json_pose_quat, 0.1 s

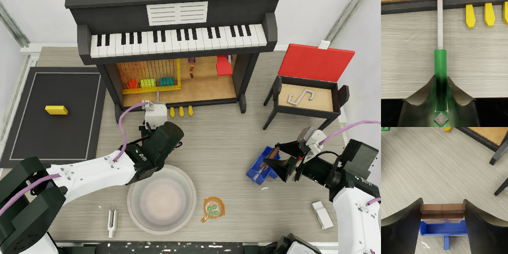R 260 -282 141, 61 74 -27, 77 -64 -3, 56. L 356 49 52, 82 5 -57, 3 -100 -4, 16. Camera 12 -44 826, 43 -2 -90, 0 -100 2
{"right": {"position": [0.260, -0.282, 0.141], "rotation": [0.267, -0.725, -0.328, -0.543], "gripper": 0.056}, "left": {"position": [0.356, 0.049, 0.052], "rotation": [0.025, -0.887, -0.007, -0.461], "gripper": 0.016}}

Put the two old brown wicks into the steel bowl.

{"right": {"position": [0.264, -0.284, 0.160], "rotation": [0.260, -0.719, -0.333, -0.551], "gripper": 0.044}, "left": {"gripper": 0.000}}
